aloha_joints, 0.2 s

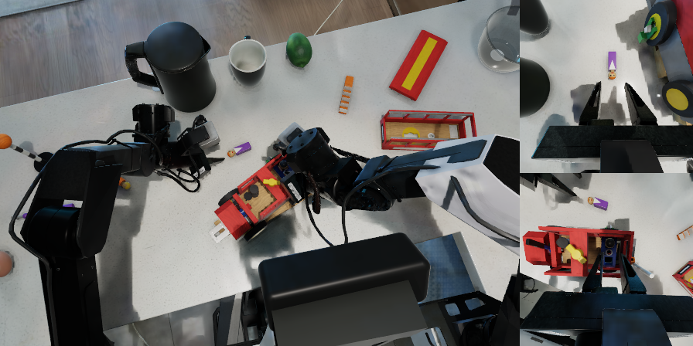R joints 44 114 -61 -7 -18 6, 345 -51 138, 44 24 -87, 48 -88 0, 24. L joints -16 133 -82 -2 -32 56, 443 101 53, 18 -68 -71, -97 -24 -2, 37. Camera 169 52 816, 26 -5 -96, -18 -98 0
[-0.272, 2.324, -1.428, -0.039, -0.553, 0.976, 0.36, 0.771, 1.981, -1.068, -0.114, -0.310, 0.112, 0.24]

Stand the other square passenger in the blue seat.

[-0.278, 2.327, -1.428, -0.039, -0.553, 0.977, 0.36, 0.799, 1.894, -1.068, -0.030, -0.322, 0.130, 0.23]
